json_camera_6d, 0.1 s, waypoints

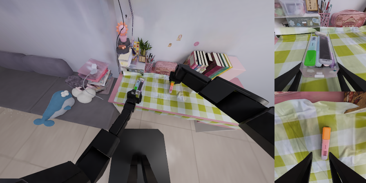R 298 -77 649, 5 40 92, 93 31 -18, 36. L -4 4 651, 30 -66 68, 95 27 -16, 71. Base. Camera 598, 0 -51 -86
{"right": {"position": [0.298, -0.077, 0.649], "rotation": [0.356, -0.865, 0.355, 0.933, 0.308, -0.184], "gripper": 0.036}, "left": {"position": [-0.004, 0.004, 0.651], "rotation": [0.080, -0.697, -0.713, 0.950, 0.270, -0.157], "gripper": 0.071}, "base": [0.000, 0.000, 0.000]}

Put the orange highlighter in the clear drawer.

{"right": {"position": [0.307, -0.069, 0.658], "rotation": [0.353, -0.861, 0.365, 0.934, 0.302, -0.192], "gripper": 0.037}, "left": {"position": [-0.004, 0.003, 0.650], "rotation": [0.080, -0.693, -0.716, 0.950, 0.271, -0.157], "gripper": 0.061}, "base": [0.000, 0.000, 0.001]}
